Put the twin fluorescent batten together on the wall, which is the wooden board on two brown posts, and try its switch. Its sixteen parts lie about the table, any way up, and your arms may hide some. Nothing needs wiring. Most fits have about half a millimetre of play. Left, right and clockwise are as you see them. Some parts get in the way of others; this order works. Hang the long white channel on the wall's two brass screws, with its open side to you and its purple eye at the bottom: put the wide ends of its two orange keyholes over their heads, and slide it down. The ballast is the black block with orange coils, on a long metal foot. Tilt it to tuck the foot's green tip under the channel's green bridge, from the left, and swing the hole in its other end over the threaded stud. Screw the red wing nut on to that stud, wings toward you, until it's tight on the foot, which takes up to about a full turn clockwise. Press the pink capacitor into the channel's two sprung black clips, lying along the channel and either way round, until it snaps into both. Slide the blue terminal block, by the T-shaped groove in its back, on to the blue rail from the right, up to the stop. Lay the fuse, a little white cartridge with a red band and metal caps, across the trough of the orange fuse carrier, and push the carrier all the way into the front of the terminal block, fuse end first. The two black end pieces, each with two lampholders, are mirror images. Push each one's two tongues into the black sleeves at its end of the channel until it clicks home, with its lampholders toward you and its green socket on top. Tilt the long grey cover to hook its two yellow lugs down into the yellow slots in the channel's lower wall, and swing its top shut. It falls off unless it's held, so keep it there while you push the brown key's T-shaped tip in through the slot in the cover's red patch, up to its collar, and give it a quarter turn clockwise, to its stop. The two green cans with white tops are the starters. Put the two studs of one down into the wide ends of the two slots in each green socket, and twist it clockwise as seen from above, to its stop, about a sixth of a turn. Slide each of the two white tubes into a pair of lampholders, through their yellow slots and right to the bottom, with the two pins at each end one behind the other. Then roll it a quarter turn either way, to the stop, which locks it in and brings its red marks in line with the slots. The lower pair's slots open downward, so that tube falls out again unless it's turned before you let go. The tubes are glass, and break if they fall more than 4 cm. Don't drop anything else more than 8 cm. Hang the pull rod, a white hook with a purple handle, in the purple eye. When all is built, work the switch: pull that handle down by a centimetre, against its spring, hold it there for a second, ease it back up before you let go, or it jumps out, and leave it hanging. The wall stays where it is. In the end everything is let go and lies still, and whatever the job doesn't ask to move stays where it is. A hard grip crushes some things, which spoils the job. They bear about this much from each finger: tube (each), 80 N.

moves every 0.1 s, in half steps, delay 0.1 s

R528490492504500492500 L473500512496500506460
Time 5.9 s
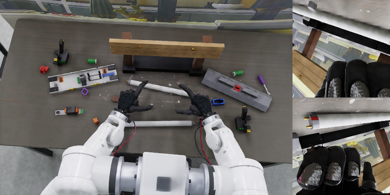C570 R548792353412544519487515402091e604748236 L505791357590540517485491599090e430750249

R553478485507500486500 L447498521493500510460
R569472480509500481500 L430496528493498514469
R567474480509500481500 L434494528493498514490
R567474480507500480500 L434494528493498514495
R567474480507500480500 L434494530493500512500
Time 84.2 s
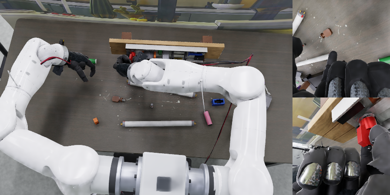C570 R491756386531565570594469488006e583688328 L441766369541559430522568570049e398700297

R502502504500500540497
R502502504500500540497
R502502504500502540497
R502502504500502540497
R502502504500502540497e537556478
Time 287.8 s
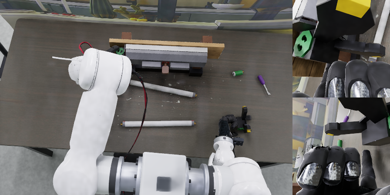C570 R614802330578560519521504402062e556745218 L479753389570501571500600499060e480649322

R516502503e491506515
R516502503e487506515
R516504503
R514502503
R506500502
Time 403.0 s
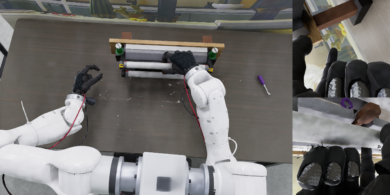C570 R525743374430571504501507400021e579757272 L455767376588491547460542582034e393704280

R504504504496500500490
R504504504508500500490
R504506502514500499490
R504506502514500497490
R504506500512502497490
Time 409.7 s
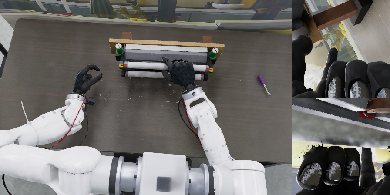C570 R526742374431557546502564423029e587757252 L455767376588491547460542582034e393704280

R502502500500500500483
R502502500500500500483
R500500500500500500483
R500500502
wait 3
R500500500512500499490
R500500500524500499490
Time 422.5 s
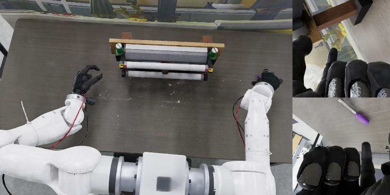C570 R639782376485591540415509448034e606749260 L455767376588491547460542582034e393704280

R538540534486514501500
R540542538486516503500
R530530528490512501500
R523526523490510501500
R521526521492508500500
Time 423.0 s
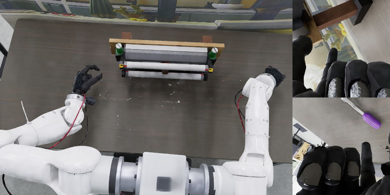C570 R647790383489594532410504456034e606748273 L455767376588491547460542582034e393704280

R519524521492508500500
R517520517494508500500
R513514515496506502500
R511512511496504500500
R509510510
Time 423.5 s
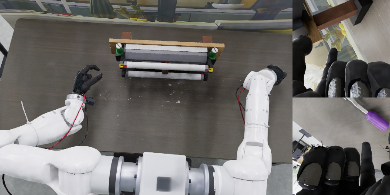C570 R652795387490596527407501462034e605745282 L455767376588491547460542582034e393704280

R505510510496502500500
R506512508496504500500
R507510510
R504508506498502500500
R500504504
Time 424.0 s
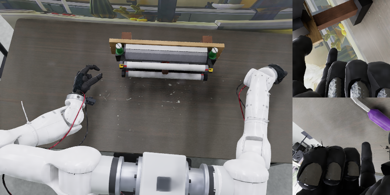C570 R654797389490596526407500464034e604744286 L455767376588491547460542582034e393704280

R498502502
hold
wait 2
R498518498500500500494
R500534496500500500494
R500528496
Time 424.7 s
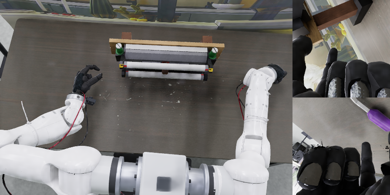C570 R654799389491596525407500464033e604744287 L455767376588491547460542582034e393704280

R502524496
R502522498
R502526494
R502516496
R502512498
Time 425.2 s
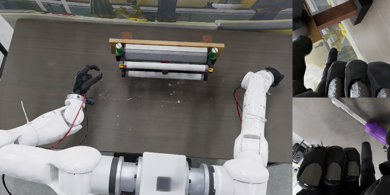C570 R654805388490596525407500464031e602744288 L455767376588491547460542582034e393704280

R502512500
R502514498
R500516498
R500516498
R500512498
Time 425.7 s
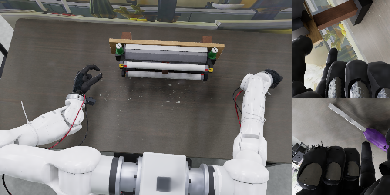C570 R654808387491596525407500464031e601744289 L455767376588491547460542582034e393704280

R502504500
hold
hold
hold
R500502500500500500471
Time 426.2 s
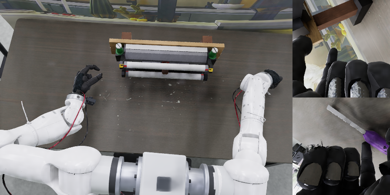C570 R654809388491596525407500464031e601744289 L455767376588491547460542582034e393704280

R500502500500500500471
R500502500500500500491
R500500498500500500491
R500500498500500500491
R500484500
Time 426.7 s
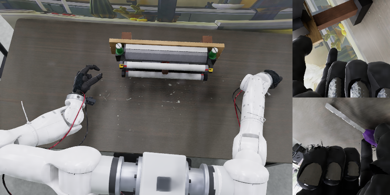C570 R654809388491596525407500464013e601744289 L455767376588491547460542582034e393704280

R500466500
R502452502
R502452502
R502470500
R502488500
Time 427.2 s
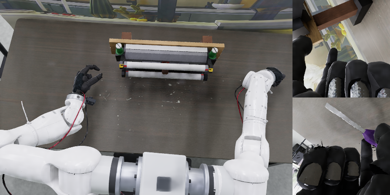C570 R654802388490596525407500464013e603745286 L455767376588491547460542582034e393704280

R502498498
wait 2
R478476469495488490491
R454454441489474483491
R446454437489472483491
R453458447493474484491
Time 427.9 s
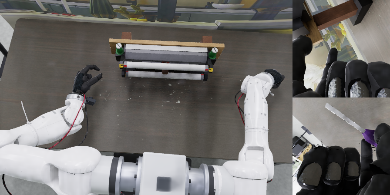C570 R649795380495598520411504455013e607746276 L455767376588491547460542582034e393704280

R457462450493476486491
R450456439489474483491
R442448431489470481491
R442454437489470483491
R449462447489472485491
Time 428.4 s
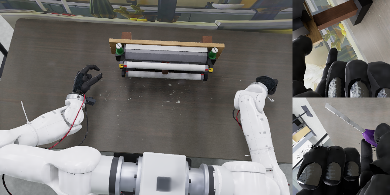C570 R637784365506599511425512435013e615744258 L455767376588491547460542582034e393704280

R457466458491478487491
R454470461493476484491
R446470461491474483491
R454480469491480487491
R449482477493478484491
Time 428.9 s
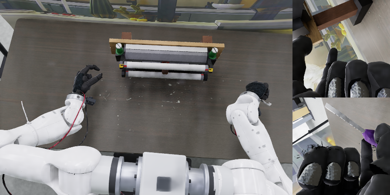C570 R624776354519598505443515419013e622737248 L455767376588491547460542582034e393704280

R440482476491472481491
R453490483493480488491
R453492487493480486491
R441490485491474481491
R451492491495480488491
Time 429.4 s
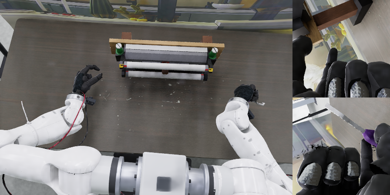C570 R611773349534594504463517409013e624735247 L455767376588491547460542582034e393704280

R451492493495482486491
R439490492493476478491
R449496493495480488491
R450502497497482488491
R438502500495476480491
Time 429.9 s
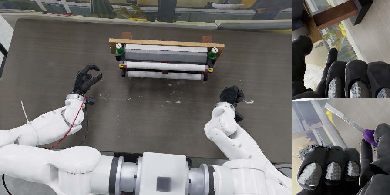C570 R601771348546589507481517403013e623736249 L455767376588491547460542582034e393704280

R444508499495482488491
R448510505499484488491
R440516508499480480491
R440520506497480484491
R440524510499482484491
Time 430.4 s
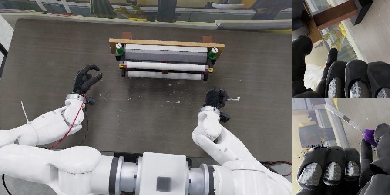C570 R587773349556582513498517401013e619741252 L455767376588491547460542582034e393704280

R439524516501480480491
R437528512499480484491
R439528514499482484491
R435530516499480480491
R439528514499482482491
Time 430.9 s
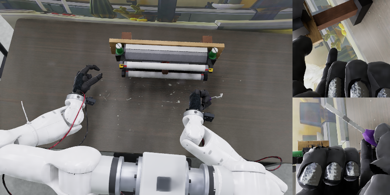C570 R571780352567571524519515403013e611747257 L455767376588491547460542582034e393704280

R439528514501482482491
R435528516501480480491
R439528514499480482491
R439526516501480482491
R437526518501480480491
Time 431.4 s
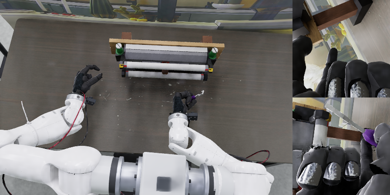C570 R558785355572560535535512407013e604751263 L455767376588491547460542582034e393704280

R439526516501482482491
R439526516501482482491
R437528516501480480491
R441526514501482482491
R441526516501482480491
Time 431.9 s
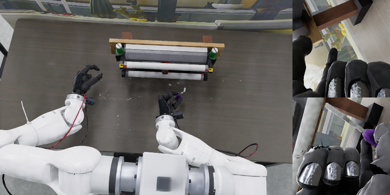C570 R542792359574547548551506414013e595754270 L455767376588491547460542582034e393704280

R435526518501480478491e467498548
R441524518501482482491e471496552
R454508539503484484491
R461500558501486486491
R468492564501488488491
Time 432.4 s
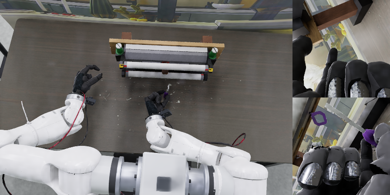C570 R529797365572536559564497423013e588753279 L455767376588491547460542582034e393704280

R480494537502494492491
R494492530
R500488534e498486532
R502484538e500484534
R500482532
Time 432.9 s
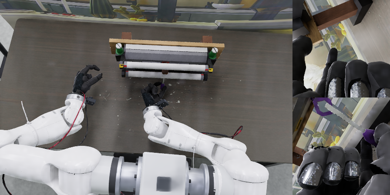C570 R526795376572532562566495426013e585751287 L455767376588491547460542582034e393704280

R499490524
R499492520
R501492518
R501494516
R499492516
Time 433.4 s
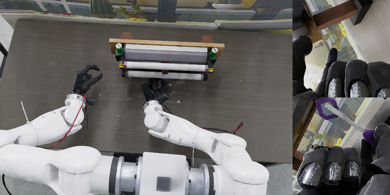C570 R526793380572532562567495426013e584750290 L455767376588491547460542582034e393704280

R499492518
R499494512
R500498506
hold
hold
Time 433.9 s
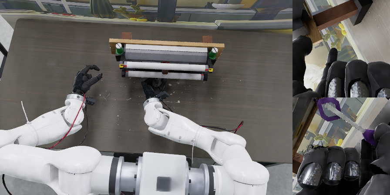C570 R526792383572532562567495426013e584749292 L455767376588491547460542582034e393704280

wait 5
R500500506504498500491
R501500512508496498491
R501500510506498498491
R501500510506498498491
R499498512508496500491
R500502508
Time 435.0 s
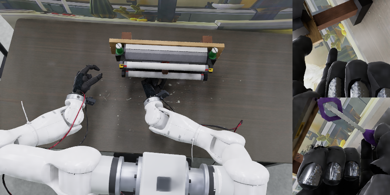C570 R526792386570527565568498427013e583748293 L455767376588491547460542582034e393704280

R500502508504498500491
R499500512504498500491
R501500510
R499498510
R499498512e497490516
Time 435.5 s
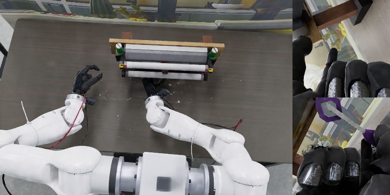C570 R526792388570526567569499428013e582748294 L455767376588491547460542582034e393704280

R499498510e497490516
R501496510
R499500510
R500500508
R500500504
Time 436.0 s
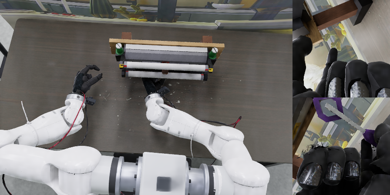C570 R526792391570526567569499428013e582747296 L455767376588491547460542582034e393704280

hold
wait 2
R500502502
R500506502
R500510500
R500512498
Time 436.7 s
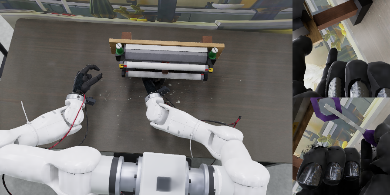C570 R526793391570526567569500428013e581747296 L455767376588491547460542582034e393704280

R500512498
R500514496
R498514496
R498514496
R498514496
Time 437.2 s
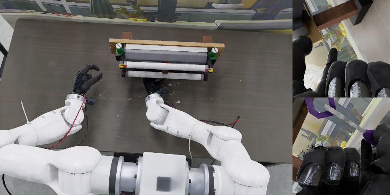C570 R526795391570525567569500427013e580747296 L455767376588491547460542582034e393704280

R498514496
R498516496
R498516496
R498512494
R498508494
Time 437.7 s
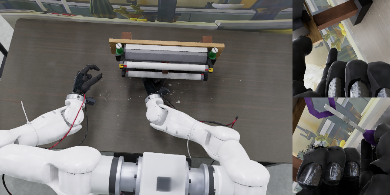C570 R526797392570525567569500427013e578747296 L455767376588491547460542582034e393704280

R498508494
R498508494
R498508494
R498506496
R500504496
R500504498
R500504498
R502504498
R502504498
R500504498
R500504498
R502504498
R502504498
R502504498
R502504498
R502504498
R502504498
R502504498
R502502498
R502498500
R502496500
R502494502
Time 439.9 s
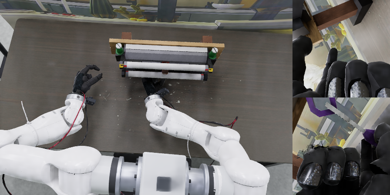C570 R526797391570526567569500428013e578747296 L455767376588491547460542582034e393704280

R502492502
R500490504
R500488504
R502486506
R502488506
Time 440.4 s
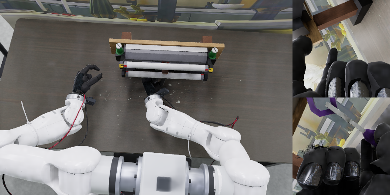C570 R526796391570526567569499428013e579747296 L455767376588491547460542582034e393704280

R502492504
R502494504
R502494504
R502494504
R502496504
hold
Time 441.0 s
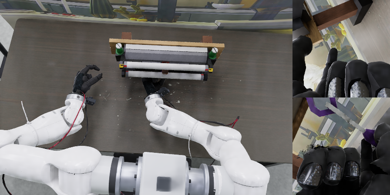C570 R526795391570526567569500428013e580747296 L455767376588491547460542582034e393704280

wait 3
R500498500
R500496498
R500496498
R500496496
hold
hold
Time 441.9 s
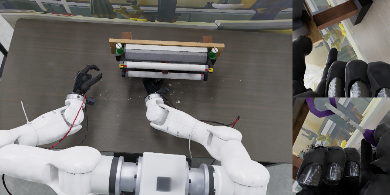C570 R526794391570526567569500428013e580747296 L455767376588491547460542582034e393704280

hold
hold
R498500498502500500519
R500500498502500500519
R498502498500498500513
hold
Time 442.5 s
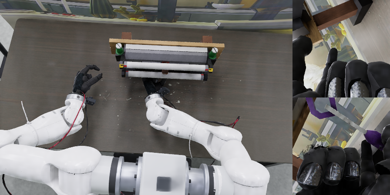C570 R526794391570525567569500428024e580747296 L455767376588491547460542582034e393704280

hold
hold
hold
hold
hold
hold
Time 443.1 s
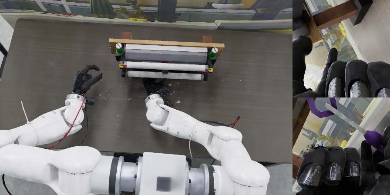C570 R526794391570525567569500428026e580747296 L455767376588491547460542582034e393704280

hold
hold
hold
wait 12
R485502487
R472506474
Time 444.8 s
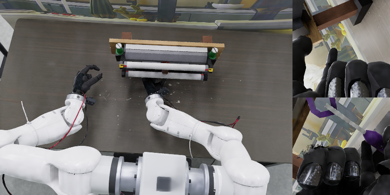C570 R526794391570525567569500428026e580747296 L455767376588491547460542582035e393704280

R475506477
R479508479
R481506479
R477508477
R487504487
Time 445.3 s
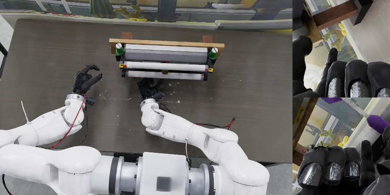C570 R519796385569525568570500428026e577748294 L455767376588491547460542582035e393704280

R491504488
R489504489
R487504487
R489504489
R489504489
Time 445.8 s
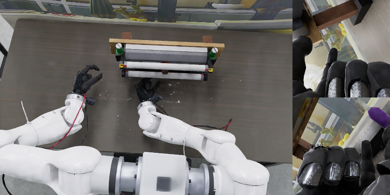C570 R517796382569525568570500428026e575749293 L455767376588491547460542582035e393704280

R489504487
R493502490e494496506
R496502496e496496508
R496496502
hold
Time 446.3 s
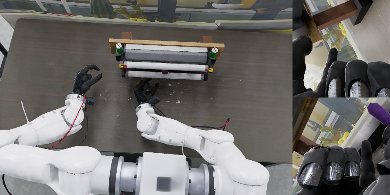C570 R515797381569525567570500428026e574749293 L455767376588491547460542582035e393703280

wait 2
L511478509505512512500
L521456519511522523500
L522438527518524527500
L522440527516524525500
L522442525516524525500
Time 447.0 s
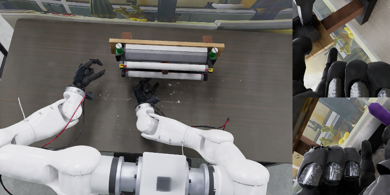C570 R515797381569525567570500428026e574749294 L459759379594503533467530589035e392700280

L522440527518524525500
L522440527516526527500
L520440527516524527500
L520438529518524525500
L522440527518524525500
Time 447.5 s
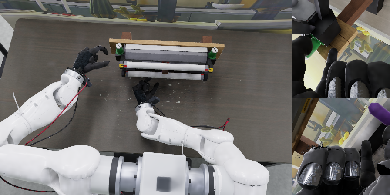C570 R515797381569525567570500428026e574749294 L466745385596525511486511598035e392697281

L522438529518524525500
L524438527516524527500
L524438529516524527500
L524436529518526525500
L513458519511514513500
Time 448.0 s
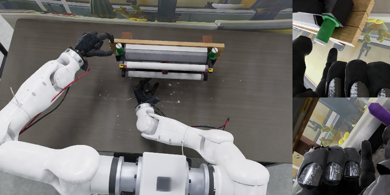C570 R515797381569525567570500428026e574749294 L472731390588547494509497600035e393696285

L503480510504502504500
hold
hold
hold
L510512499
L518524501498502500500
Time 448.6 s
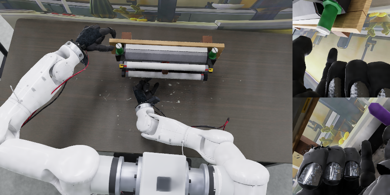C570 R515797381569525567570500428026e574749294 L472729392587549494510495599035e394697287

L522528501
L510518501
L508514500498500500500
L508516500
L512518499
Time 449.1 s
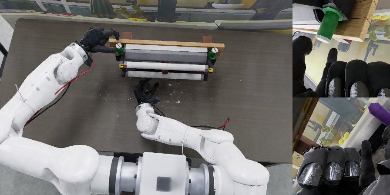C570 R515797381569525567570500428026e574749294 L476733392587549492511497599035e395699289

L510516499
L510516499
L510516499498500500500
L506512500
L502506500
